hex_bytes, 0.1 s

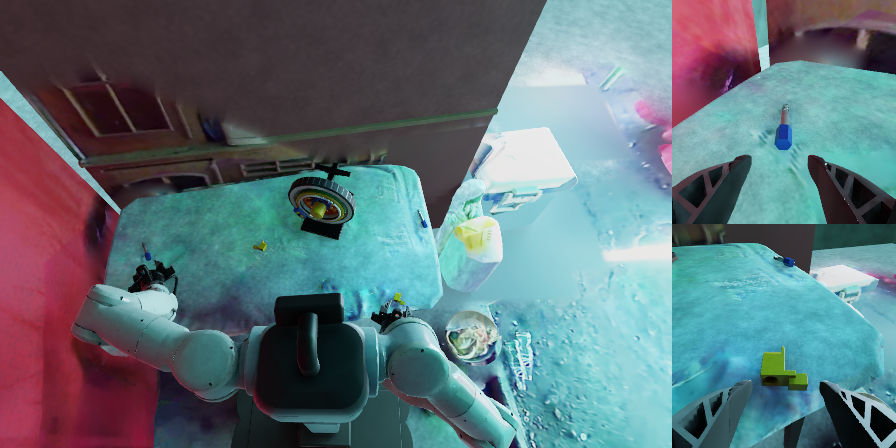R 209 1296 432, 28 51 81, 95 -1 -33, 55. L -640 1277 567, -45 48 76, 86 0 51, 45. Camera 1320, 0 86 50, 100 0 0

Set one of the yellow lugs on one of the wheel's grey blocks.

80180882D800800800594800800800800800800736
